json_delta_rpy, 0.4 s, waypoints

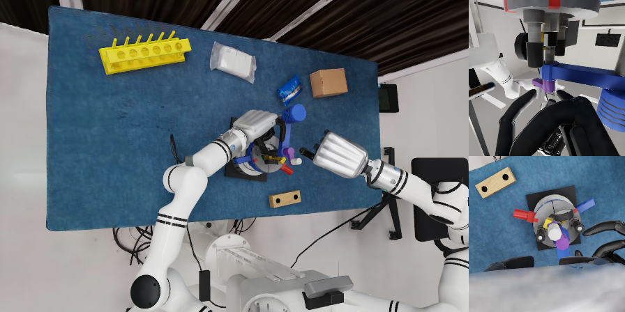R 401 -8 305, 1 0 -100, 31 95 1, 27, tips -11 97 119, -29 120 145, -26 72 85, -38 80 64, -56 81 57. L 424 45 238, -54 -84 0, 84 -54 -2, 27, tips 24 96 112, 48 124 136, 41 79 83, 54 82 67, 68 86 54. Camera 345 507 967, 6 -42 -91, -1 -91 42

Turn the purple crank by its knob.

{"right": {"position": {"x": -17.5, "y": 29.1, "z": -1.2}, "rotation": {"roll": 0.1, "pitch": 0.5, "yaw": 4.5}, "grip": 0.35, "thumb": {"thumb_x": 0.0, "thumb_y": 0.1, "thumb_z": -0.1}, "index": {"index_x": 0.0, "index_y": -0.2, "index_z": -0.1}, "ring": {"ring_x": 0.0, "ring_y": 0.0, "ring_z": -0.1}}, "left": {"position": {"x": -3.0, "y": 79.9, "z": 12.4}, "rotation": {"roll": -0.2, "pitch": 0.1, "yaw": -0.1}, "grip": 0.35, "index": {"index_x": 0.0, "index_y": -0.2, "index_z": -0.1}}}
